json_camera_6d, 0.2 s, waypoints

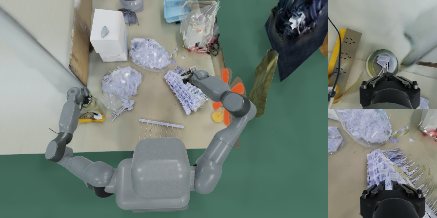R 154 -218 1351, -22 -11 97, 90 -40 16, 19. L -589 -72 1386, -19 8 98, -29 -96 2, 1. Camera 1346, 1 -36 -93
{"right": {"position": [0.154, -0.218, 1.351], "rotation": [-0.371, -0.909, -0.189, 0.902, -0.401, 0.159], "gripper": 0.019}, "left": {"position": [-0.589, -0.072, 1.386], "rotation": [-0.938, 0.284, -0.200, -0.294, -0.956, 0.018], "gripper": 0.001}}

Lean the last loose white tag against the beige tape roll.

{"right": {"position": [0.154, -0.218, 1.351], "rotation": [-0.365, -0.913, -0.182, 0.905, -0.393, 0.161], "gripper": 0.019}, "left": {"position": [-0.587, -0.066, 1.398], "rotation": [-0.939, 0.282, -0.199, -0.292, -0.956, 0.024], "gripper": 0.016}}
